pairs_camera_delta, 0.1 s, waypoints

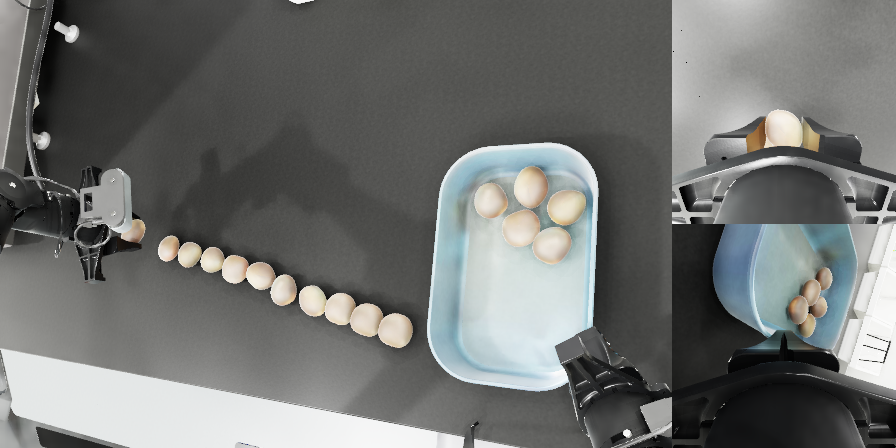R 230 108 580, 3 -56 83, -63 -65 -42, 0. L -305 13 953, 45 18 88, -13 -96 27, 36. Camera 693, -52 -23 -83

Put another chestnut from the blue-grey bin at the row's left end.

R: position x=+5 y=+4 z=+3 rotation rx=-1.3 ry=+0.5 rz=+0.9 | L: position x=+7 y=+0 z=+25 rotation rx=-0.8 ry=+1.2 rz=+0.2 grip=-19
